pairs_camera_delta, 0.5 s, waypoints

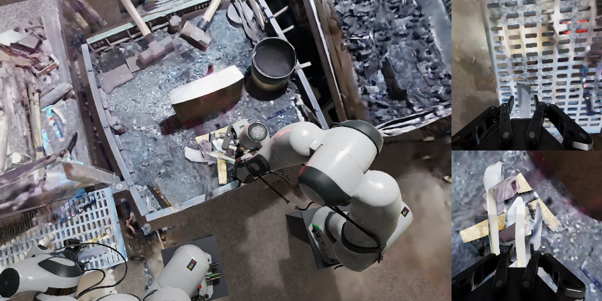R 63 -14 1266, -14 14 98, 31 -93 18, 44. L -530 391 1011, 2 18 98, -26 -95 18, 54. Camera 1304, 0 -18 -98

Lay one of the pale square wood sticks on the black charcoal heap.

R: position x=+2 y=+4 z=-1 rotation rx=-0.3 ry=+0.2 rz=-0.1 grip=-4 | L: position x=+0 y=+0 z=+0 grip=-1
